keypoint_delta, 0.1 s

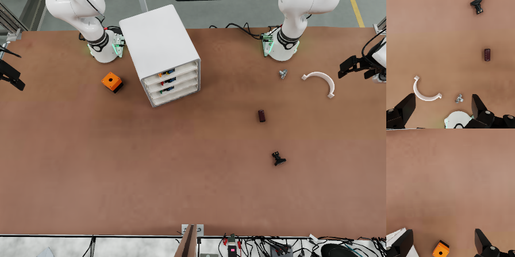R -551 520 313, 0 100 -9, -100 1 2, 89. L 524 619 404, 1 99 13, -100 1 5, 81. Camera 1049, -2 94 33, 100 2 0

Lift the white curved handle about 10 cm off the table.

L523522521513501503498498497
